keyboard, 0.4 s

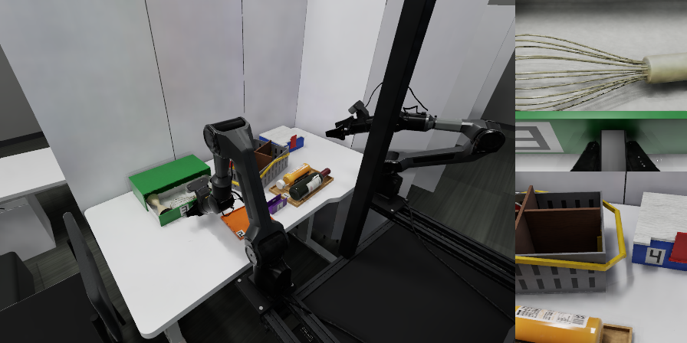R 301 414 945, -78 37 51, 55 2 83, 99. L -222 635 735, -52 62 59, 75 0 66, 12. Camera 662, 0 54 84, 100 0 0

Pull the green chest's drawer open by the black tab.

L> d7 s10 x12
